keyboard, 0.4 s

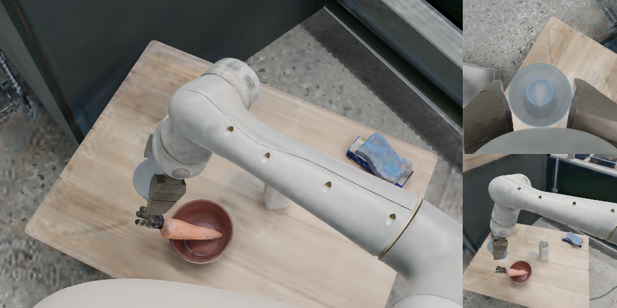R -133 901 372, -41 91 -3, -10 -1 100, 75. Camera 1272, 0 90 43, 100 0 0

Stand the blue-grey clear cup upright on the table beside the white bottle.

> d40 f52 w16 x41
